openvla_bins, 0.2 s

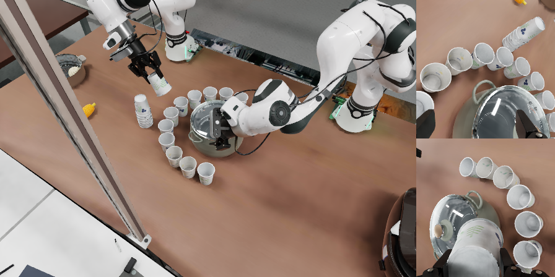R -212 -241 1132, 50 72 48, -83 24 50, 56. L 11 -26 1047, -51 12 85, -2 -99 12, 89. Camera 1090, -1 -61 -80

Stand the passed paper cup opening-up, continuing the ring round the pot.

151 133 116 108 153 108 45 133 113 123 157 106 131 255
